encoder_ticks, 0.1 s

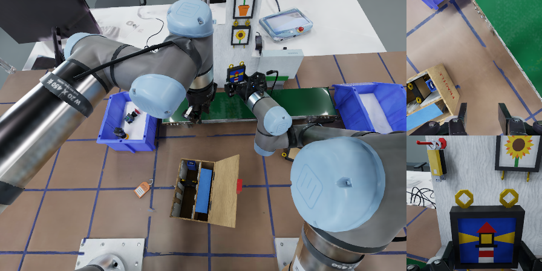R joints 94 -56 114 -216 -77 -3, 711 -129 206, 88 30 -37, 30 -95 -4, 72. L joints -115 -104 -81 -85 90 -79, 484 5 307, 1 0 -100, 82 -57 1, 40. Camera 183 -26 814, 41 5 -91, -1 -100 -6
3118,1407,3342,-413,1175,2008,72,741,868,1127,1082,3078,1150,40

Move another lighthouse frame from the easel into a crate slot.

3029,1407,3468,-625,1474,1939,60,722,737,1339,996,3074,767,40
